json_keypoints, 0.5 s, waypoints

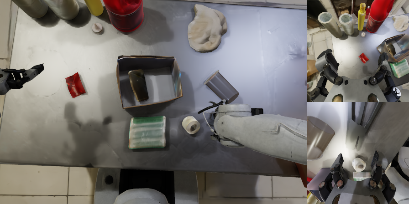R 299 -247 70, 1 -16 -99, -100 -5 0, 87. L 458 340 288, 77 -25 -58, -28 -96 3, 120. Camera 299 2 861, 9 -2 -100, 2 -100 2
{"right": {"points": [297.3, -227.5, 188.6, 352.0, -244.0, 70.3, 245.1, -249.1, 70.0]}, "left": {"points": [365.3, 369.4, 357.6, 438.3, 272.4, 290.0, 478.1, 406.8, 285.5]}}

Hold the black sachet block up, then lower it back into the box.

{"right": {"points": [309.8, -277.3, 183.6, 358.2, -310.5, 66.0, 253.0, -289.8, 65.7]}}
